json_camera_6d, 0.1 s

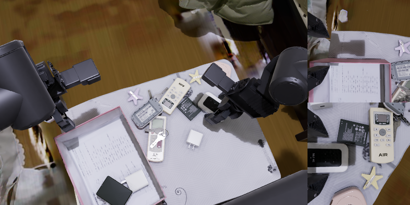R 195 11 929, -22 13 97, 60 -76 24, 77. L -232 34 777, 0 31 95, 46 84 -27, 58. Camera 905, 0 -30 -95
{"right": {"position": [0.195, 0.011, 0.929], "rotation": [-0.769, -0.632, -0.093, 0.599, -0.764, 0.239], "gripper": 0.077}, "left": {"position": [-0.232, 0.034, 0.777], "rotation": [0.885, -0.442, 0.144, 0.465, 0.843, -0.271], "gripper": 0.058}}

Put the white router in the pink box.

{"right": {"position": [0.194, 0.012, 0.932], "rotation": [-0.765, -0.637, -0.092, 0.605, -0.760, 0.237], "gripper": 0.062}, "left": {"position": [-0.232, 0.034, 0.777], "rotation": [0.885, -0.442, 0.144, 0.465, 0.843, -0.271], "gripper": 0.059}}
